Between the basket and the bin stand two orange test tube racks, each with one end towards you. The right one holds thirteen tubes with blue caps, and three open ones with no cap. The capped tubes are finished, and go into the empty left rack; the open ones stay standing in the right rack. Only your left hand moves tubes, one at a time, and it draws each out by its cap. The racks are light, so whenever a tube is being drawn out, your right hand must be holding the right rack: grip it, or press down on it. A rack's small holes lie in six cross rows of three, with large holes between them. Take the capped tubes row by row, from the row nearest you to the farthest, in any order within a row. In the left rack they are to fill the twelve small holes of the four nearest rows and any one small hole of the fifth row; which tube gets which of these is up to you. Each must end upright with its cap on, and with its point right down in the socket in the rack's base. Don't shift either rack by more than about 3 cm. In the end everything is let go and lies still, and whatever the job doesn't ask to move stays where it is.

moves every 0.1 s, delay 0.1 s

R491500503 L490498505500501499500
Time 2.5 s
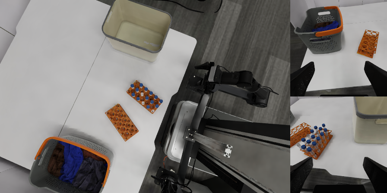C583 R565700298419555520529508595100 L503698165420549534544509590100

R482500506501500501500 L479497510499501497500
R469501511503500503486 L473495514497502492490
R461502514504499505486 L471494516496502487490
R464501514505499506493 L476492514497501488495
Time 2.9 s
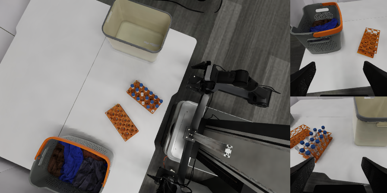C583 R559701300418553520529507596089 L498699167424556533546509588093

R464501513506498505485 L477492522498503489489
R463502513509497504485 L476494530499506490489
R463503512510496503493 L475494534499508490495
R463504510510495503485 L480495540500511492489
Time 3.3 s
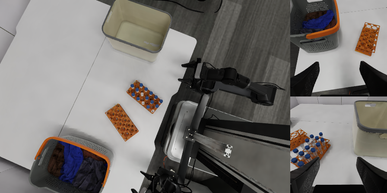C583 R547702305415548522526502596072 L491698174435568533550506586080

R462505508510494502486 L486497544500513493490
R462506506511494502494 L489498546500513493495
R461507504512493502485 L494500547499514493489
R460509502512492502485 L498501547499515494489
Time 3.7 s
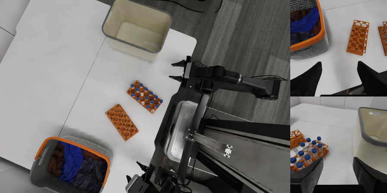C583 R535704307413545521520493598054 L486698187448575539563503578068

R463509500511493503493 L501501545499514495495
R463510497510492503485 L505502545499515496489
R462511494509492503485 L508503546498516497490
R464511493509492503494 L509503543499515497495
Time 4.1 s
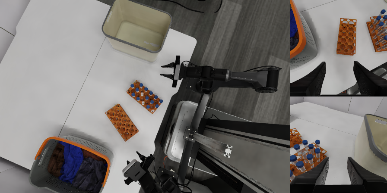C583 R521708307410541518511481598029 L488700202461581545577501564050

R466512494507493503485 L511504543499515498489
R466512494506493503485 L514506543498515498489
R467512493505493503494 L516505543498516498495
R470509492504490503486 L517506543498516498490
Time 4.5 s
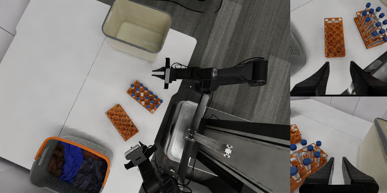C583 R510715306410541514504475597014 L492703215472584546587501550040

R473505492503488504486 L519507542499515499490
R476505492502486504500 L521508543499515499495
R483502494501490503500 L515505531500511499500
R485502495500490502500 L515505531500510499500
